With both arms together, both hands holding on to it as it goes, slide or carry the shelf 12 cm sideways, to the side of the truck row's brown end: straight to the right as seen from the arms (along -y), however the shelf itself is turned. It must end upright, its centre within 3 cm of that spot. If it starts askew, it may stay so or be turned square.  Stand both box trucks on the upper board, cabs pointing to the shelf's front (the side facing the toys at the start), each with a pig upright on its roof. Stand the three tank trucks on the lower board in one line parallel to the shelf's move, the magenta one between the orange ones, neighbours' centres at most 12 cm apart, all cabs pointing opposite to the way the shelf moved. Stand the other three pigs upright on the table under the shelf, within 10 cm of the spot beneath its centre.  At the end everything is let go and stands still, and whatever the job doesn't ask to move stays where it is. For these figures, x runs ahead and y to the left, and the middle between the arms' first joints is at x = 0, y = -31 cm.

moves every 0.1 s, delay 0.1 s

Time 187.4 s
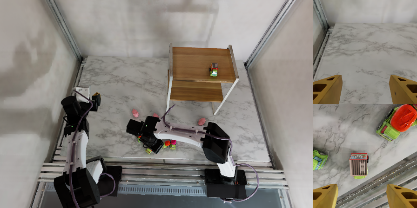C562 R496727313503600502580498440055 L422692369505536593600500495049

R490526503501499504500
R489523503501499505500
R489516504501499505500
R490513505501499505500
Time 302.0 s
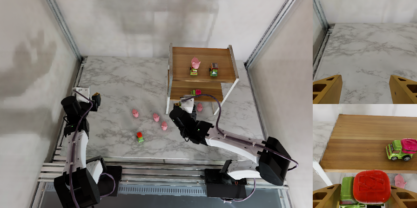C562 R534696357504543590600496497044 L422692369505536593600500495049

R496494501502500503490
R497494501
R497495501
R497495501
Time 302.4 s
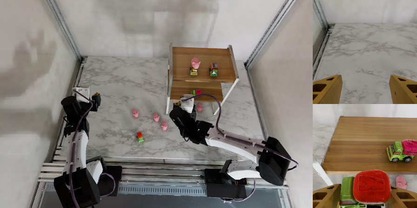C562 R533695357504543590600498497044 L422692369505536593600500495049

R497495501
R498496501
R498496501501500501504
R498496500
R498496500501500501490
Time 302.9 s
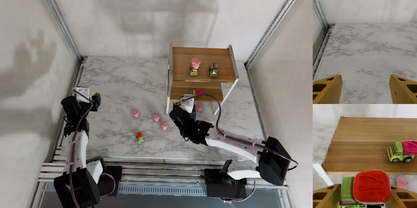C562 R533695357504542591600498497044 L422692369505536593600500495049

R498496500
R498496500
R498496500
R498496501501500501504
R498496501
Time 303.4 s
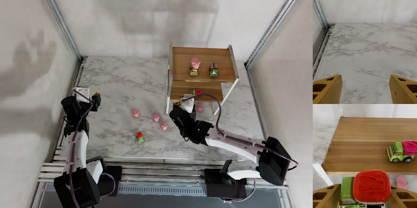C562 R533695357504542591600498497044 L422692369505536593600500495049

R496495508502499502490
R494495516502498503490
R493493528504498505490
R492491536504498506490
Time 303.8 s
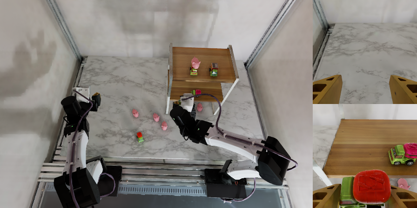C562 R533695360503541591600499497044 L422692369505536593600500495049

R493492539504498505490
R493493539504497504490
R495499534503497503490
R495504529502497502504
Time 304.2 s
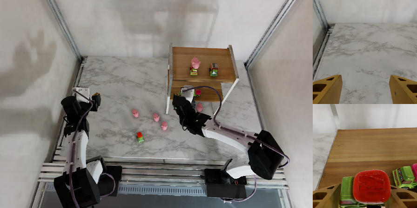C562 R534694370503539592600502495044 L422692369505536593600500495049

R494506520501497501500
R494505513500498500490
R495502508
R496500506
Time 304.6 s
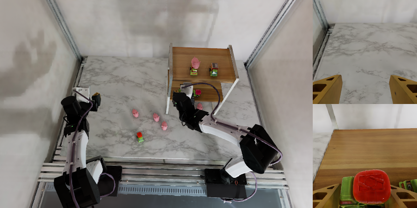C562 R534698377503540592600501496044 L422692369505536593600500495049

R499505503499499500490
R501510500498499498490
R501509500498499498504
R502508500
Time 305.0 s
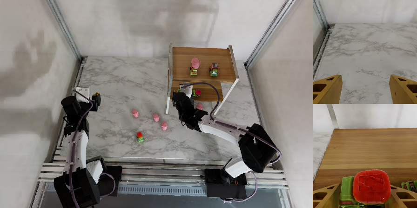C562 R534698377503540592600501496044 L422692369505536593600500495049

R502508500498499499490
R501508500
R501508500
R502508500498499499504
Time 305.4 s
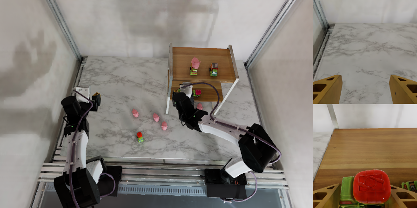C562 R534699377503540592600501496044 L422692369505536593600500495049

R501508500498499499490
R501508500498499499493
R501508500498499499493
R501508500498499499493
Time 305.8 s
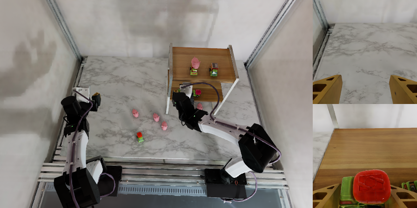C562 R534699377503540592600501496044 L422692369505536593600500495049

R501508500
R502507499
R502506499
R501505499
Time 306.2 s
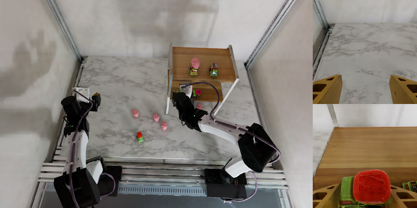C562 R534699377503541591600501497044 L422692369505536593600500495049

R501504498
R502504498
R502504498
R502504498
R502504498
R502504498
R502504498
R501503499
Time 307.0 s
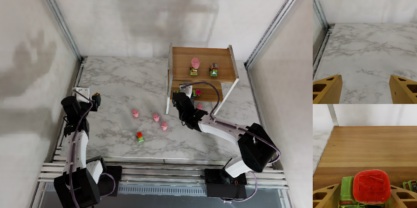C562 R534700377503541591600500497044 L422692369505536593600500495049

hold
hold
hold
R500500500500500500516
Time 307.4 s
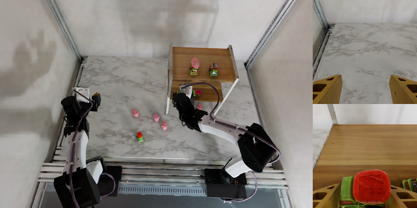C562 R534701377503542591600500497044 L422692369505536593600500495049

R500500500500500500516
R500500500500500500511
hold
hold
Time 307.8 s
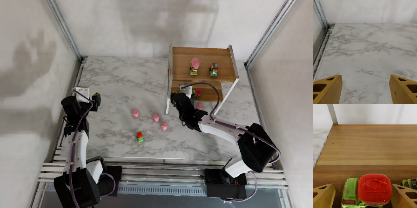C562 R534701377503542591600500497059 L422692369505536593600500495049

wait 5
R504498485499502499500
R508495470498504498500
R506485450499503498500
R502472435501501499500
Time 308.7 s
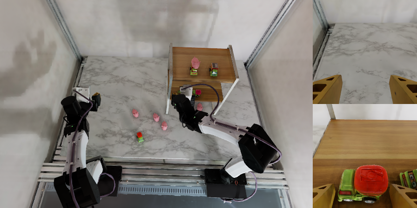C562 R534702373504544590600498497059 L422692369505536593600500495049

R489475439502490500500
R482486450501481500500
R478505465499472497500
R469514473499464496500
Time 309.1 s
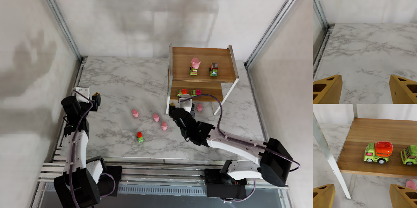C562 R529696356491542590599499510059 L422692369505536593600500495049

R460513476500459498506
R456508477501456500506
R455504477501455502505
R457502478502456503500
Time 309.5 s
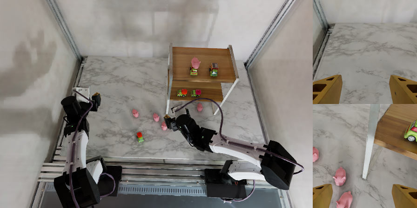C562 R521706348463550578588494546065 L422692369505536593600500495049

R457504476502455503500
R457508475501455502500
R456508476502455502506
R455504477503454503506
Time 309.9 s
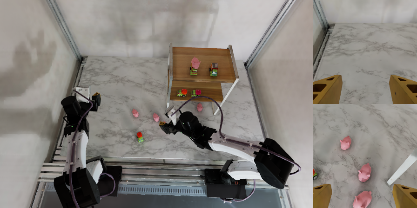C562 R511711344437553557564494577068 L422692369505536593600500495049

R457504476502454503505
R458503476501454503500
R460503475501455503500
R464507473499455502500
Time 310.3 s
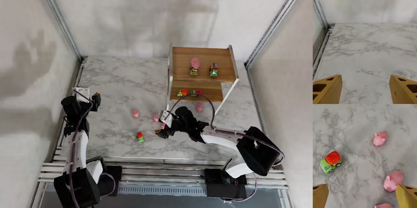C562 R503719339423556530533496594074 L422692369505536593600500495049

R467511473498456500506
R469513473497457500506
R473510472495461501500
R478508469493465501500
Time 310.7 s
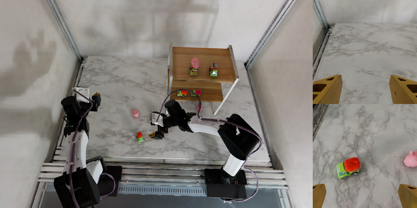C562 R490725336419558494489496599080 L422692369505536593600500495049

R484503473493473501500
R487500479494480501500
R495501485495488499500
R500504489496494498500
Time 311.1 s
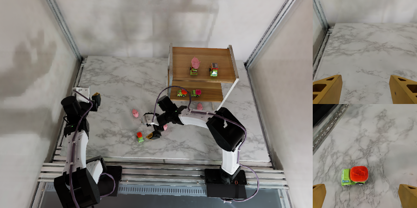C562 R485728334422557476468497595080 L422692369505536593600500495049

R502503489496496498500
R500502490496497498500
R500502490496497498500
R500501490495497498500
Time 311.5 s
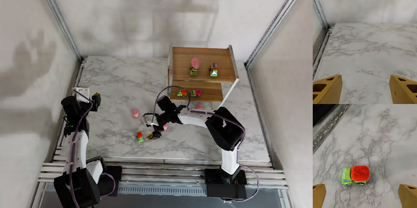C562 R485728334423558474466497594080 L422692369505536593600500495049

R500501491495498498500
R500501491495498499500
R499501491496498499500
R499501491496498499500
R499501491496498499500
R499501491496498499500
R499501491496498499500
R500501491496498499500
R500501492496498499500
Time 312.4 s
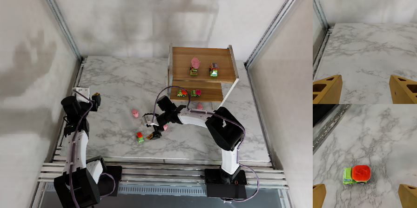C562 R485729333423558474466497594080 L422692369505536593600500495049

R499500493496498499500
R499499494497498500500
R499498495497498500500
R498497496
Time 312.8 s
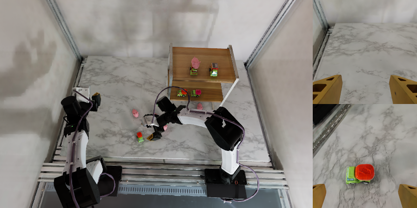C562 R486729332424559472465499594080 L422692369505536593600500495049

R498497496
R497497497
R497496497
R497496498
R497496498
R497496498
R491500497500499502500
R485505496500500502500
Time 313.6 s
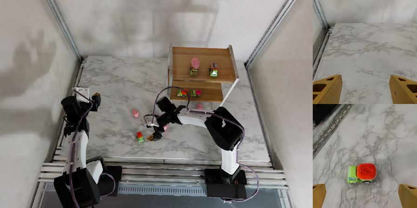C562 R486730332424559471465501594080 L422692369505536593600500495049

R481517492
R479526490500502501500
R483528493
R488527496501503500500
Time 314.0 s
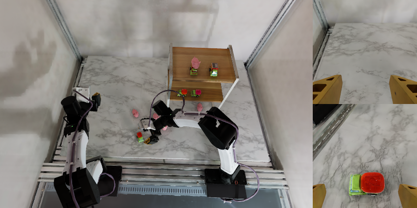C562 R482734328425558469463502593080 L422692369505536593600500495049

R493522501502503500500
R495518503502503500500
R498514503502503500500
R499512501
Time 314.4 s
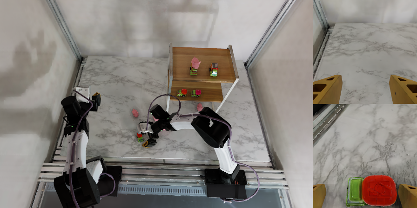C562 R479742327425558468463503593080 L422692369505536593600500495049

R498506503502502500500
R497501504502501501500
R497501504
R498501504
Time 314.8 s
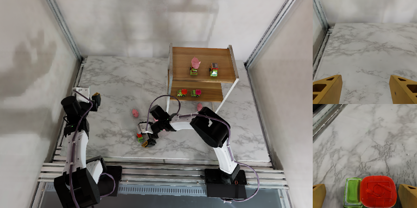C562 R478743327424558469463502593080 L422692369505536593600500495049

R497501504
R497501504
R498502504
R498501504
R498501504
R497501504
R497501504
R498502504
R497501504
R497501504
R497501504
R498501504
R498501504
R498501504501501500460
R498501503501501500460
R498501503501501500477
R498501503501501500491
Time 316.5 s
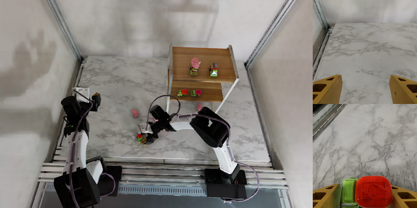C562 R478743327424557469463502593046 L422692369505536593600500495049

R498501503501501500492
R498501503501501500492
R498482503
R499464503
R499439505501502500490
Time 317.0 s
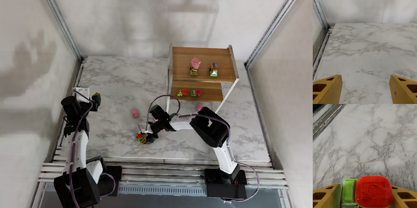C562 R478743327425558469463502593046 L422692369505536593600500495049

R499414508503503502490
R512418517504515504490
R529437523503527504490
R549464524500536501490
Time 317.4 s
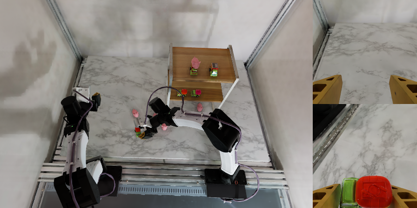C562 R478723329421557475468498595046 L422692369505536593600500495049

R558477532499542501490
R558473538502544503490
R556465539505544505490
R556462537506544506490
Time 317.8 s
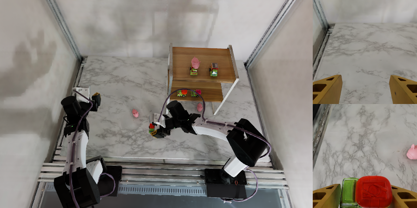C562 R496720333420560503505502600046 L422692369505536593600500495049

R559465534506545506490
R563472529505545505490
R566476526505546504490
R569477522505546503490
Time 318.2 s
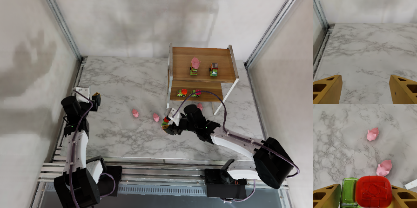C562 R514712339426557536543499590046 L422692369505536593600500495049

R574480518504547503490
R578484513503547502490
R581487509502548501490
R581489506502547501490
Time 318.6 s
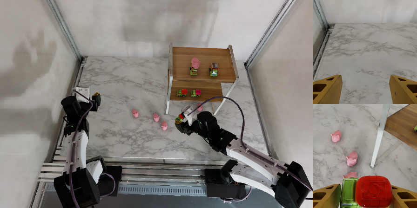C562 R532704342445552565575497566046 L422692369505536593600500495049

R582490504502547501490
R579490502503545501490
R577488501504544502490
R568483513505540503490
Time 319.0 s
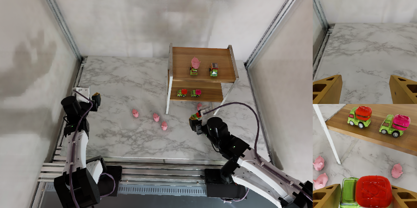C562 R549699343469550581593499536046 L422692369505536593600500495049

R560476525507536504490
R543472539508525504490
R524471546509513503490
R513474541509506503490
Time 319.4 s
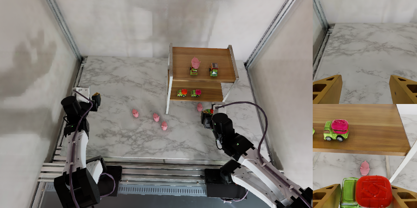C562 R566697348498549587600499503046 L422692369505536593600500495049

R506474533509503503490
R501478517508500503490
R499481506507499502490
R500484502507499502490
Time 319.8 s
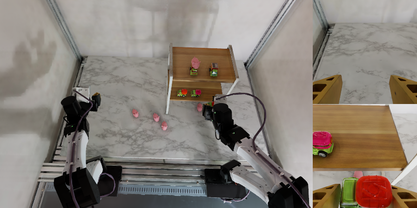C562 R570698357504551586600498497046 L422692369505536593600500495049

R501484502507500502490
R502484502507500502490
R502484502507501502490
R502484502507501501490
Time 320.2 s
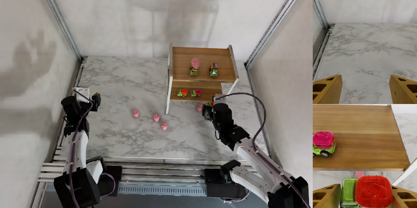C562 R569698357503551586600499498046 L422692369505536593600500495049

R503484502507501501490
R504484502507501501490
R504484502507502501490
R503484502507501501490
R504484502507501502490
R505484502507502501490
R503484502507501501490
R503484502507501501490
R504484502507502501490
R504484502507502501490
R504484502507502502490
R505484502507502502490
R505484502507502501490
R504484502507501501490
R504484502507501501490
R504484502507502501490
R503484502507501502490
R503484502507501502490
R504484502507502502490
R503484502507501502490
R503484502507501502490
R504484502507502502490
R503484502507501502490
R503484502507501502490
R503484502507501501490
R503484502507501502490
R503484502507501502490
R503484502507502502490
R503484502507501502490
R504484502507502501490
R504484502507502501490
R503484502507501502490
R505484502507502502490
R505484502507502502490
R503484502507501502490
R503484502507501501490
R503484502507501501490
R503484502507501502490
R504484502507502502490
R503484502507502502490
R503484502507501502490
R504484502507502501490
R504484502507502501490
R504484502507502502490
R505484502507502502490
R505484502507502501490
R504484502507502501490
R504484502507502502490
R505484502507502502490
R502477512510501503490
R498469522514500505490
R498470532515500505490
R499470538515500505490
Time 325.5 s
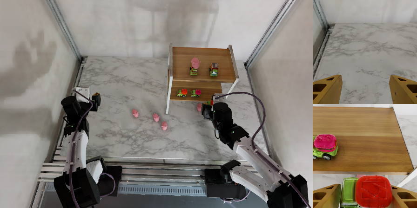C562 R568698360501550586600500499046 L422692369505536593600500495049

R501471540515501504490
R501472540514500504490
R501477535512501503490
R502480530511501502490
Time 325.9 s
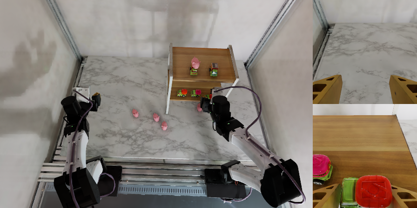C562 R568699370501548588600501498046 L422692369505536593600500495049

R502482521509501501490
R504483515508501501490
R504480511508501501490
R504482509507501501490
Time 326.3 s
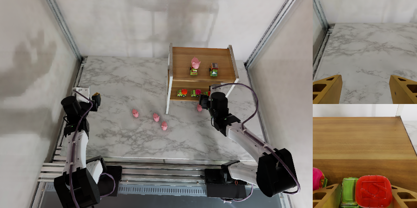C562 R568701375501548588600501498046 L422692369505536593600500495049

R505488505504501500490
R507495501502501499490
R507495500
R507495500502502498490
